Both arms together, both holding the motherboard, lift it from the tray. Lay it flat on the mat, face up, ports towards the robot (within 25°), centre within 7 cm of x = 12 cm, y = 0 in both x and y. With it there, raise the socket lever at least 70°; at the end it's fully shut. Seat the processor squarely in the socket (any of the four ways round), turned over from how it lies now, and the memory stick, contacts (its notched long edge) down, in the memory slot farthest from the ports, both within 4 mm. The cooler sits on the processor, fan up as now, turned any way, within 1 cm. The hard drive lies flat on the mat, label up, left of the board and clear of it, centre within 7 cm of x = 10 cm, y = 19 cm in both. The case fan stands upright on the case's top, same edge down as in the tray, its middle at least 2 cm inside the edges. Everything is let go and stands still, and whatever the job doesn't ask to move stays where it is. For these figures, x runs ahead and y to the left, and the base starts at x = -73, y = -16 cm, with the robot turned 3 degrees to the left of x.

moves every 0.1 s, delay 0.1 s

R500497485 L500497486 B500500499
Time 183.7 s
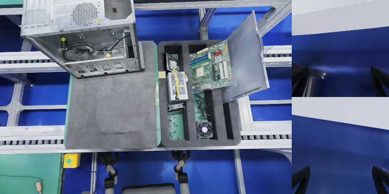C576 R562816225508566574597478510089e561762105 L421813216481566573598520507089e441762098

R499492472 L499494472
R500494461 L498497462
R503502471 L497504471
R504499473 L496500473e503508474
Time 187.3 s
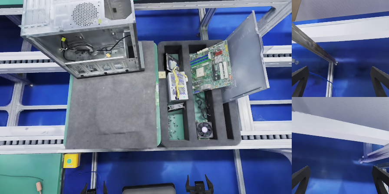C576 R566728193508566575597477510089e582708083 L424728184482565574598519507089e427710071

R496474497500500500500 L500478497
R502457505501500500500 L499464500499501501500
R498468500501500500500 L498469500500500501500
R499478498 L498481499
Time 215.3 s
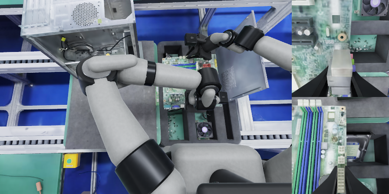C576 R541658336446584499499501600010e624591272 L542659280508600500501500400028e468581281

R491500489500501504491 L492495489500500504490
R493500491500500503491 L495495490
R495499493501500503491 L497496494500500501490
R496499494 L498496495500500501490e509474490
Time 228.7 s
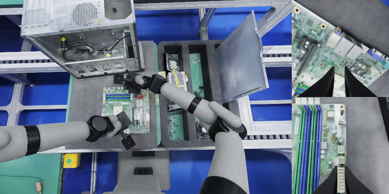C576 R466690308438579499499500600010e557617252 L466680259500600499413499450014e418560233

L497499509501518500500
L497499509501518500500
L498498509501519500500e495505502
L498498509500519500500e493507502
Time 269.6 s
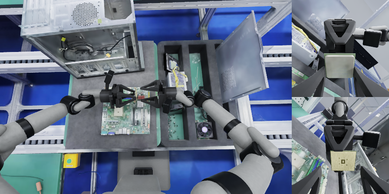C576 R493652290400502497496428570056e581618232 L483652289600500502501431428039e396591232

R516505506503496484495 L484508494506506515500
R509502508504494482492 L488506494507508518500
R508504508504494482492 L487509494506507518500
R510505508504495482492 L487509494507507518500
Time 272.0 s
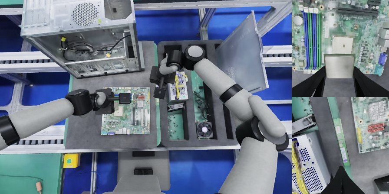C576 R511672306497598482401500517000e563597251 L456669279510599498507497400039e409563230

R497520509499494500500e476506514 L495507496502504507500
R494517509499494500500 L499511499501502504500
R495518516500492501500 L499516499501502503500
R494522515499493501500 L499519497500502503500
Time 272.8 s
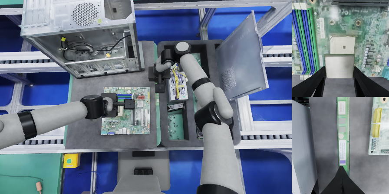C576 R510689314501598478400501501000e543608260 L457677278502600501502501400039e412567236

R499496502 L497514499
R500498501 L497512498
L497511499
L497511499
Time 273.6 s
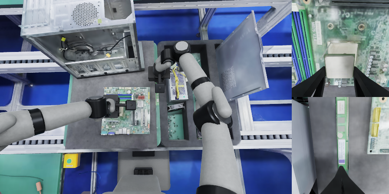C576 R510688314501598479400501500000e542607260 L457683278502600500502500400039e413571239

L496503499
L496503499
L496503499
L497502499
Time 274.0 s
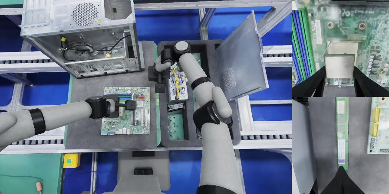C576 R510688314501598479400501500000e542607260 L457684278502600500502500400039e413571239

hold
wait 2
L500504499
L501506498500501501500
L501507496
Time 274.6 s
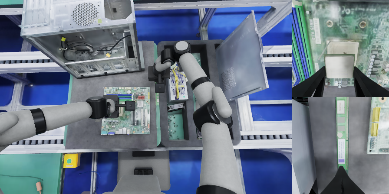C576 R510688314501598479400501500000e542607260 L456685278501600500502500400040e413572240

L501506497
L501506497500501500500
L501506497
L501503498
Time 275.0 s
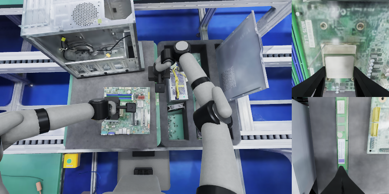C576 R510688314501598479400501500000e542607260 L457688276500600500501500400040e413574241

hold
hold
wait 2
L501502500
L502505500
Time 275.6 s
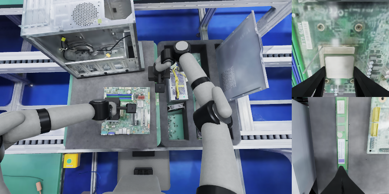C576 R510688314501598479400501500000e542607260 L457689276500600500501500400040e413575241

L502505499
L502502499
hold
hold
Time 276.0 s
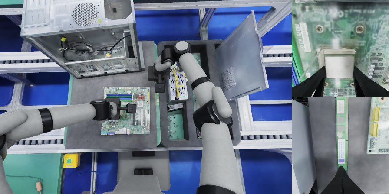C576 R510688314501598479400501500000e542607260 L457690276500600500501500400040e414576242

hold
L501499500500501501514
L501499500500501501507
hold
hold
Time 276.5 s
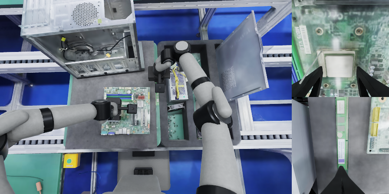C576 R510688314501598479400501500000e542607260 L458690276500600500500500400047e414576242

hold
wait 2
L499494500
L499488500
L500476506
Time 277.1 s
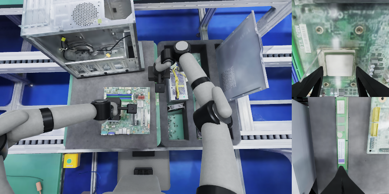C576 R510688314501598479400501500000e542607260 L457689277499600500499500400047e414574242

L501468510
L503476520501499499495
L508488526501500498495
L506496523500500499492
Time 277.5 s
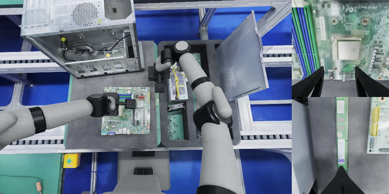C576 R510688314501598479400501500000e542607260 L455680283498600501501501400042e415570240

L509499515499501499492
L510499507499501498492
L508499502500501498492
L511500499500501498492
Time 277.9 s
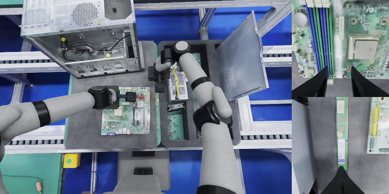C576 R510688314501598479400501500000e542607260 L456680287497600500501500400029e417571242

L515500499499501498492
L516500499499501498492
L511499500500500498492
L508499499500499499492
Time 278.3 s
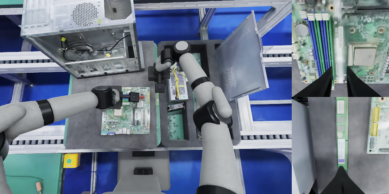C576 R510688314501598479400501500000e542607260 L460681287499600500499500400017e418571243

L510499499500500499493
L513499499499501498494
L513500499499500498495
L510499499499499499495
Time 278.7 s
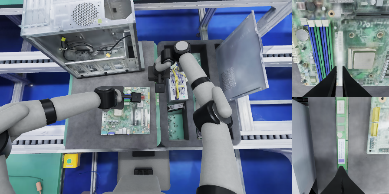C576 R510688314501598479400501500000e542607260 L463681287499600500498500400004e419572244

L506499499
L504499500e497503501
L504499500e496503500
L504499499
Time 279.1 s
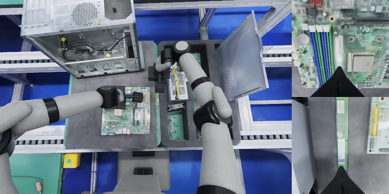C576 R510688314501598479400501500000e542607260 L464681288499600500499500400000e420573245

L502499498
L502499498
L502499499
L502499499
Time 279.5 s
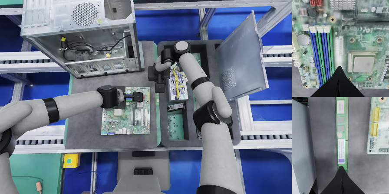C576 R510688314501598479400501500000e542607260 L464681287499600500499499400000e419573245

hold
hold
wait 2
L499498493
L498498486
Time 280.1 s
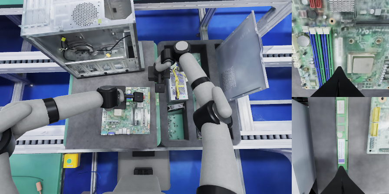C576 R510688314501598479400501500000e542607260 L465681286500600499499499400000e419573244

L497499483
L497499483
L496503482
L497505483
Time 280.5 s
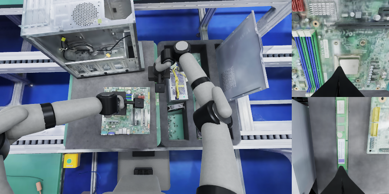C576 R510688314501598479400501500000e542607260 L465681279500600499499499400000e416573243

L496508484
L497511484
L496513485
L498513487
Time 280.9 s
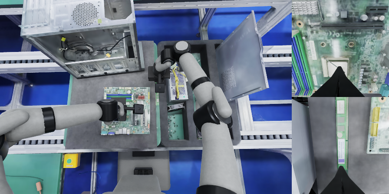C576 R510688314501598479400501500000e542607260 L465684274500600500499500400000e415574243

L498512491
L498511492
L498510495
L498510497
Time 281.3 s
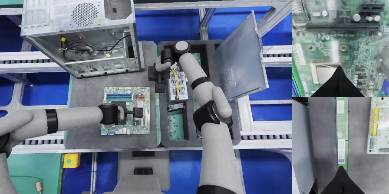C576 R510688314501598479400501500000e542607260 L465688271500600500500500400000e415577244

L499511498
L498511500
L498507500
L498503501
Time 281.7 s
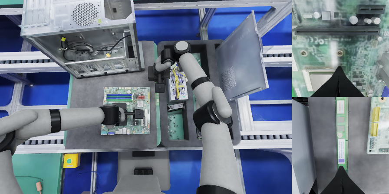C576 R510688314501598479400501500000e542607260 L465691270500600499500499400000e415579244

L498503501
L498503500e498504500
L496481499
L495460496
L494467501
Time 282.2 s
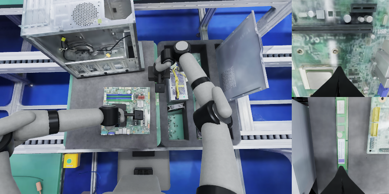C576 R510688314501598479400501500000e542607260 L464685268500600497499497400000e414577243

L496487506
L498500500
hold
hold
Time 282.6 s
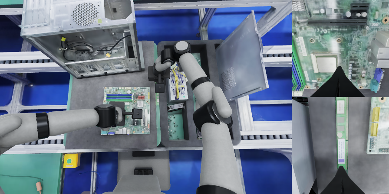C576 R510688314501598479400501500000e542608261 L464681270500600500499500400000e412571239

hold
R499505501 L499485501500498498530
R498510502500499500500 L499471503500495496530
R497514500 L501464508500490493519
R497518496499498500500 L504465513500487490500
R498512497 L503469511499485488500
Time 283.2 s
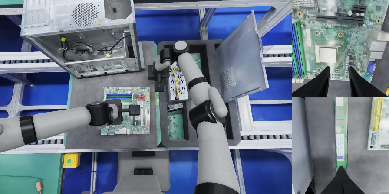C576 R509691316501598481400501499000e539610261 L463670271508600498512497401028e408567233

R498505497 L503470509499485488500
R498501498 L504469511499486488500
L505468512500486488500
R501501499 L504468512500485488500
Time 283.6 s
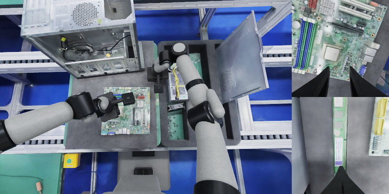C576 R509692316501598480400500498000e539612261 L465659274525597498532489406028e403565226

L502468513500485488500e487498484
L502468514500485488500e488499485
L501471511499485489500
L500473509498485490500
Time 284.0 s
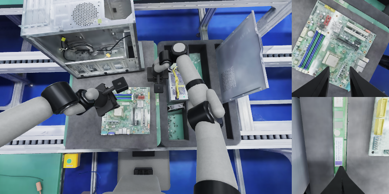C576 R509692316501598480400500498000e539612261 L467646278541591503549481415028e399563219

L500471512500484490500
Re496496501 L499471514501485490500
Re496496501 L498475512500488492500
L499478513501490494500
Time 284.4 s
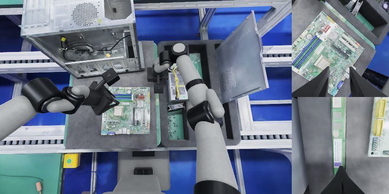C576 R509693315500598480400500499000e538611261 L467637281552585508561470427028e398562215

L499486509502494497500
L499488508502495497500
L500487508502494496500
L500486509502494496500
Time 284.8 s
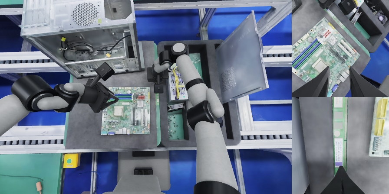C576 R508692315500598480400500498000e538611261 L468633282556582512565466432028e397562213

L499487508502495497500
L499488509502495498500
L499488509502495498500
L499487508502496497500
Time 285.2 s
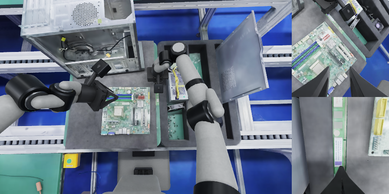C576 R508692315501598480400500498000e538611261 L468630283558580514568463436028e397561212

L499490507503497498500
L498493507503498499500
L499495505
L500495504
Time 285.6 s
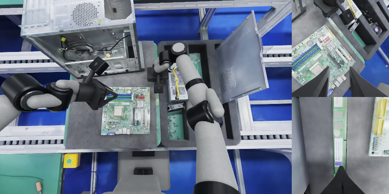C576 R509693315501598480400500498000e538611261 L468629284559579516568462437028e397561211

L500495504
L500496504
L499497503
L500497502
L500498502
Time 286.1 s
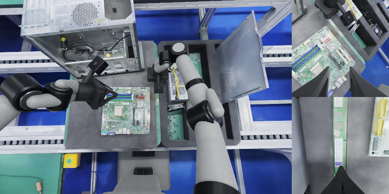C576 R509693315501598480400500498000e538611261 L468628285559579518568463437028e397561211

hold
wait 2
R501501499
R501504499
R501506499
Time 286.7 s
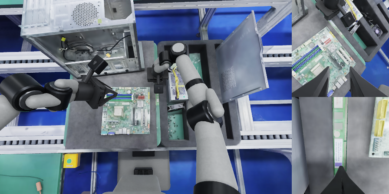C576 R509693315502598480400501498000e538611261 L468628285559579518569463437028e397561211

R500507499
R500507498
R500506498
R500506497
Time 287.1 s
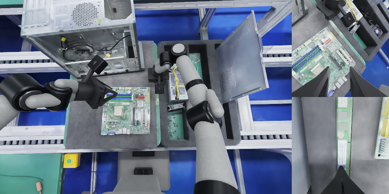C576 R510694315502598481400501497000e538612261 L468628285559579518569463437028e397561211

R500505497
R499505497
R499505497
R500505495
R501505492
R502505485
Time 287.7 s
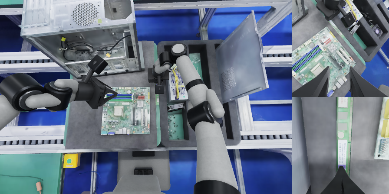C576 R509694315502598481400501497000e541612260 L468628285559579518569463437028e397561211

R504505480
R505506473
R506506468
R506505465
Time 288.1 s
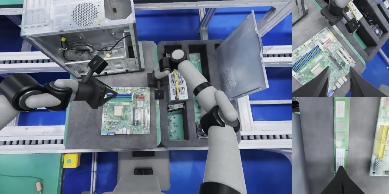C576 R509694306501598482400500497000e552610256 L468628285559579518569463437028e397561211

R507504465
R507506465
R506506465
R505508463
